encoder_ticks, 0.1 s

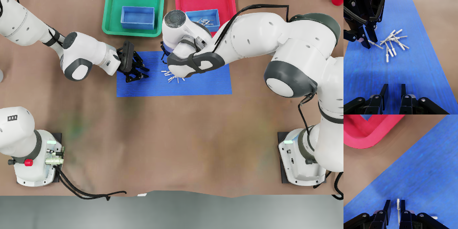R joints 53 36 1 -110 -1 147 94, 365 -21 18, 0 0 -100, -63 -78 0, 20. L joints 16 51 -42 -144 46 196 40, 313 104 17, -7 -69 -72, -99 11 0, 24. Camera -158 -23 1257, 23 1 -97, 0 -100 -1
2649,2456,2058,793,2034,3715,3118,20,2229,2630,1568,413,2572,4280,2501,24

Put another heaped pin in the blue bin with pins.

2649,2454,2059,786,2030,3719,3121,20,2229,2632,1569,415,2571,4276,2500,24
